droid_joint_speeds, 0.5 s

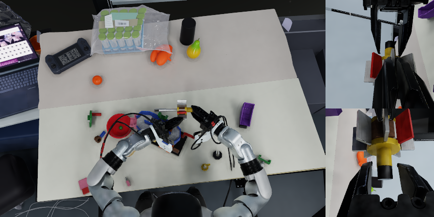R joints -36 -52 18 -1 -23 -22 26, 379 -77 181, 70 69 -17, 17 8 98, 30. L joints -50 46 -44 0 19 -21 -5, 342 -28 183, 45 -89 0, -18 -9 -98, 3. Camera 64 33 1021, 36 0 -93, -1 -100 -1

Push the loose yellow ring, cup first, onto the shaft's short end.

[0.16, -0.14, -0.11, -0.14, 0.08, -0.02, 0.00, 0.62, 0.00, 0.01, 0.01, -0.01, -0.04, 0.02, -0.01, 1.00]
